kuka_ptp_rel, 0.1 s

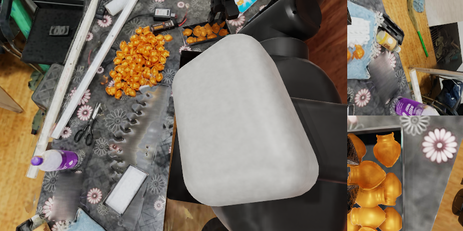R joints 62 -57 -43 -71 52 -55 35, 48 -662 42, 0 0 -100, 93 37 0, 28. L joints 12 15 46 -131 -18 54 -81, 377 441 252, 75 -33 -57, -39 -92 1, 92. Camera 161 42 900, 3 -23 -97, -99 -14 0

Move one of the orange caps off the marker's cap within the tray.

R: PTP_REL {A1 0.50, A2 0.75, A3 -1.27, A4 -0.64, A5 -2.25, A6 0.32, A7 2.58}
R: GRIP(17.4)
